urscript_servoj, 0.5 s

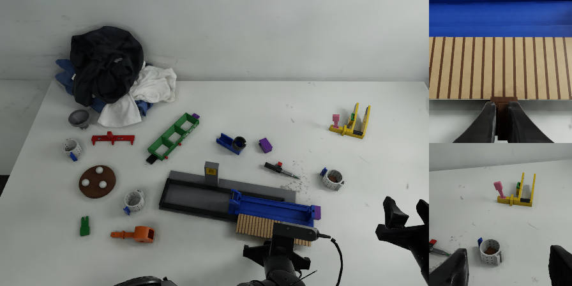R joints -9 31 -29 5 25 -5, 235 -324 263, 91 -11 -41, -12 -99 1, 50. L joints -76 121 -81 52 47 -100, 233 -119 40, 62 -11 -78, -20 -98 -1, 8. Camera 18 25 774, 57 0 -82, 0 -100 0
servoj([-0.1586, 0.5421, -0.5014, 0.0868, 0.4403, -0.0907]) # right
rq_move(127) # right
servoj([-1.3215, 2.1150, -1.4103, 0.9036, 0.8171, -1.7366]) # left
rq_move(235) # left

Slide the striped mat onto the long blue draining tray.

rq_move(124) # right
servoj([-1.2970, 2.1051, -1.3941, 0.9075, 0.7847, -1.7384]) # left
rq_move(240) # left
